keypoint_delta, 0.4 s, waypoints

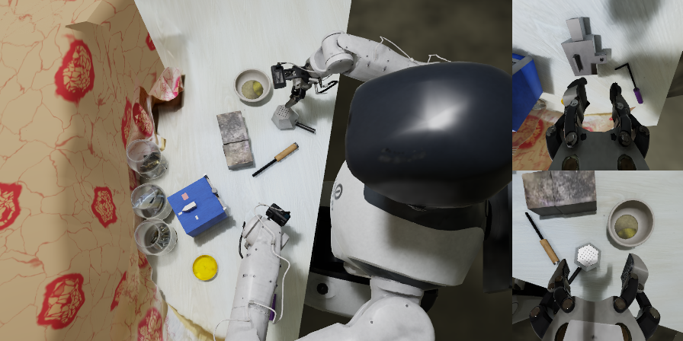R 94 1063 578, -57 82 -8, -15 -1 99, 100. L 12 1126 67, -4 100 -4, 79 0 -61, 39. Camera 1206, 0 96 27, 100 0 0

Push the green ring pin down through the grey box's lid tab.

R500500500501500495499500504 L497515396477497483495498491
